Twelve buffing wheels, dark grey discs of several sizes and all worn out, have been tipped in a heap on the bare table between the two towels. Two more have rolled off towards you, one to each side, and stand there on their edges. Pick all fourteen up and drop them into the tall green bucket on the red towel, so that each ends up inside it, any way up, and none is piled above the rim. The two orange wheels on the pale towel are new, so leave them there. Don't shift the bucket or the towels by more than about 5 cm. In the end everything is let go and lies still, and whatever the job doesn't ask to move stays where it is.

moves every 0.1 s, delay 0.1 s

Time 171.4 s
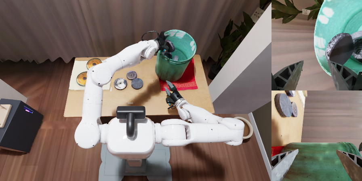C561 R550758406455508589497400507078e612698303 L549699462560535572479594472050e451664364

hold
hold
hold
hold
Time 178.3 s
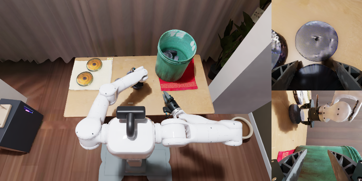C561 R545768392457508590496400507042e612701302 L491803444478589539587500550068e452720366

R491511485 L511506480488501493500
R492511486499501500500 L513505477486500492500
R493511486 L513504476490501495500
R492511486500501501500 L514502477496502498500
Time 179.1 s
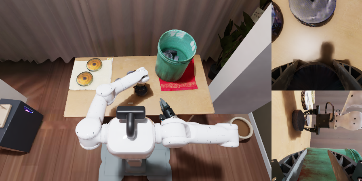C561 R539776381459509591496400508042e611708300 L500804428489597523590500544069e448721366

R493511486 L514502477500510500500
R492511485499501501500 L513502478499511500500
R492511486 L513501478499513500500e494495503
R492511486499501500500 L513501477500515501500e493493503
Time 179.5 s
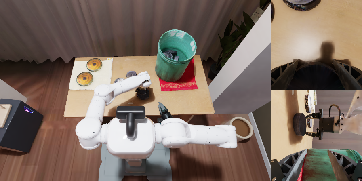C561 R537780376460510591496400509042e610712299 L506804419493597525595499531069e445722366

R493511486 L510500479500516501500
R493511485499501500500 L510499480500516500500
R493511485 L508499479500515500500
R492510485499501500500 L509500478500516500500
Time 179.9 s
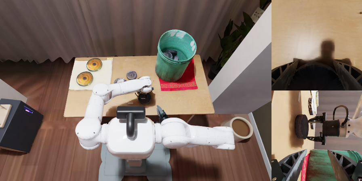C561 R534784370461511591496401510042e609716298 L511804410498597526600500509069e442721366

R492511486 L507500477500514500500
R492510485499501500500 L506500475500512501500
R493510485 L505500474500511501500
R493510485499501500500 L504500474499510500500e495494502
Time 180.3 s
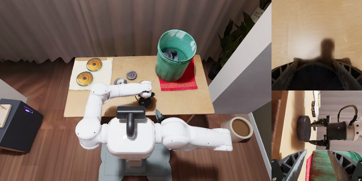C561 R531787365462512592495401511042e607720296 L514804401503596526600500490069e439720367

R493511485 L502500475499508500500e495493502
R492510485500501500500 L501499477500506500500
R493510485 L501500475500505500500
R492510485499501500500 L501500474500505501500
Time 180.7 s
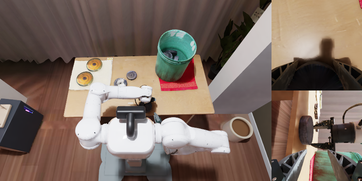C561 R529791359464512592495401511042e605725294 L516803391506597525598499480069e437719367

R492510485e493511487 L501501474500505501500
R492509485499501501500e493511487 L501501475500504500500
R494512484 L501495488499502500505
R493511485499502500500 L501489502499501500505e502485505
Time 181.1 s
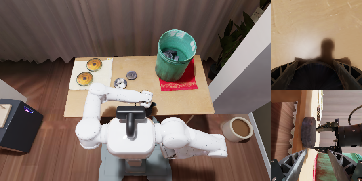C561 R525795353465513593496401512042e602729289 L516803381507597524597500474070e436718367

R493510487 L501478508e501478507
R493507489 L500474509
R495506491 L501477505
R496504494 L501486503
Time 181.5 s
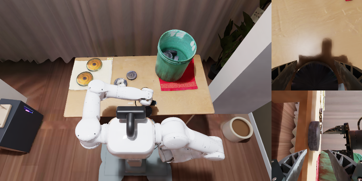C561 R523798349466513593496401513042e600732287 L517796383507597524597500474073e436713369

R497503497 L500489502e502484504
R496503499 L500489501e503481504
R496503500 L500487503
R497502500e497502493 L500490501
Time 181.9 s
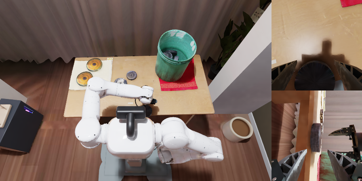C561 R522799347466513593496401513042e599733286 L517791384507597524597499474073e436707370

R498502500e497502492 L500491501
R499503500 L499492501e502485502
R497503500 L500492501e503482503
R497502500 L499492503
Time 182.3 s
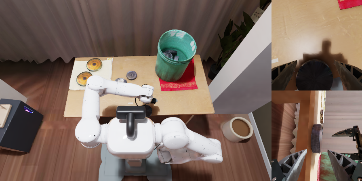C561 R521800347466513593495401513042e598734285 L517788384507597524597499474073e436704371

R498502500 L500495501
L500498500
hold
hold
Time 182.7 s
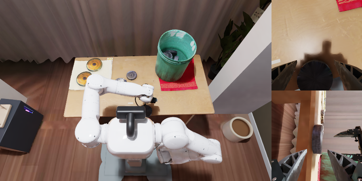C561 R521801347466513593495401513042e597735285 L517786384507597525597500474073e436701371

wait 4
R496501509500502500500 L492494507500498500500
R492503518501503500500 L484489514500496500500
R490501524502503501500 L479493521501493500500
R491502525502503500500 L477499522500491500500
R492501522 L476503522500490500500
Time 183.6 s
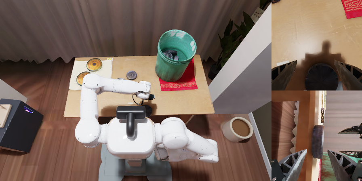C561 R517802355470513594496401512042e594739286 L509784391505597525598500482073e431699371

R493501520 L476504523500489500500
R496500513501500500460 L476505522500490500500
R499499507501500500460e497502495 L475506522500490500500
R500500503500500500472e498500493 L484505512500493501500
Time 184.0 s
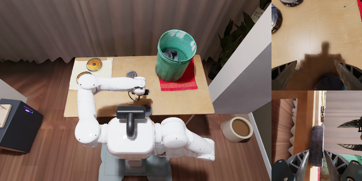C561 R515802361470512595496401511026e592742287 L501785399502597526600499495073e426700370

R501500500499501501474 L487504510500494501500
R500500500500500501475 L486504512500494500500
R500500500500500500474 L484504514500493500500
L490504507500496500500
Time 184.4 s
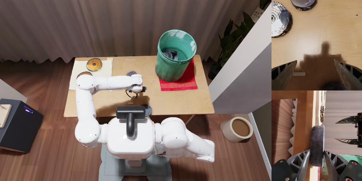C561 R515802361470512595496401511025e592742286 L495786405499596526600500505073e423700369

L493503505500497500500
L492503506500497500500
L491503507500496500500
L492503506500497500500
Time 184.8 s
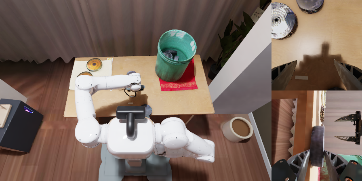C561 R515802361470512595496401511025e592742286 L492786407498596527600500509073e421700369

Re498500493 L493503505500497500500
Re498500493 L494503505
L494503505499497500500
L494502504
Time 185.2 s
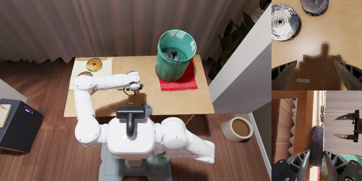C561 R516802361470512595496401511025e592742285 L490786409497596526599500511073e421700368

L496502502
hold
hold
hold
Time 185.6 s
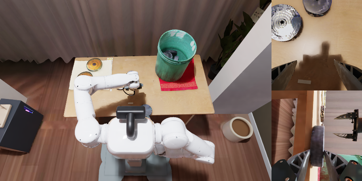C561 R516802361470512595496401511025e592742284 L489787410497597526599500513073e420700368

hold
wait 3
R502489502 L497500503500498500494
R504477505 L493501506500497500494
R507469509502502500490 L491501508500496500500
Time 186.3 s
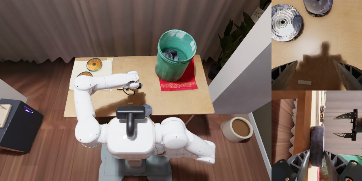C561 R516800362470513595496401512025e593740284 L488787411496597526599500514069e420701368

R509468512504504500490 L492501508500496500500
R510468513506506500490 L492501508500497500500
R511469514508506499490e501496492 L492500508500497500500
R510469515509506499490e499498490 L492500508500496500500
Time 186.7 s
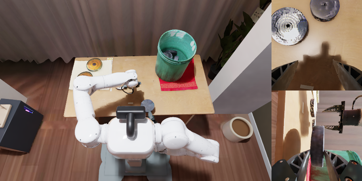C561 R519787366476506597496400505025e596737285 L485788414495597526598500519068e419701368

R511470515509506500490 L492501507500496500500
R510469514509506500490 L491501507500496500500
R510468515510506500490 L491501508500496500500
R509468516511505501490e493504491 L492500508500497500500
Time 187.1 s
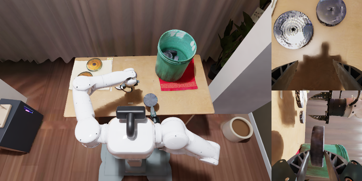C561 R524774373485493599495400492025e595737282 L481788418493597525597500525068e418701368

R509468516511506500490e491506488 L492500508500497500500
R511470515510507501490 L492501508500496499500
R510470516510506501490 L492501508500496499500
R509468517510506501490 L492501507500496500500
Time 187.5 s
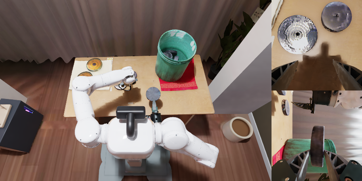C561 R527764378492480598495402480025e592739280 L478788421493597525596500529068e417701367

R509467517510505501490e489509493 L492500507500497500500
R509467517510505501490e486510490 L492501508500497500500
R511470516508507502490 L492501508500496500500
R509469516507506502490 L492501507500496500500e498507499
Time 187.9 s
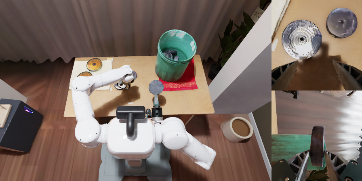C561 R531752385499467595493406468025e589742279 L474789424491597525594500533068e417702367

R509468518507505502490 L492500508500497500500e498507498
R508468518506505502490e485512497 L492501507500497500500
R508467518505505503490e481514494 L492501508500496500500
R511469517503506504490 L491501508500496500500
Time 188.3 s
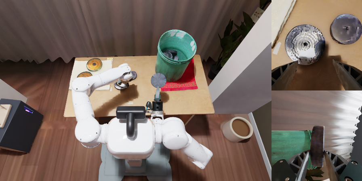C561 R534740393506460592493408461025e585746280 L471789427490596524593500538068e416703367

R509469518503506503490 L492501508500496500500
R508467518502505503490e487512508 L493501507500497500500
R508467519501505503490e484513507 L493500507500497499500
R510469519500506504490 L493500507500497499500
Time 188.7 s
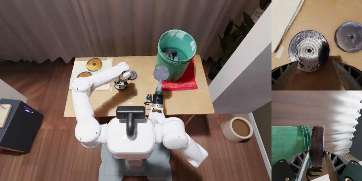C561 R538728401516461591493408461025e580751284 L467789430489596524590500543068e417704367

R509468519499505504490 L492501508500496500500
R508467519498504503490e487512519 L492501508500496500500
R507467519498504502490e480514518 L493501507500497500500
R510470520497506504490 L493501507500497500500
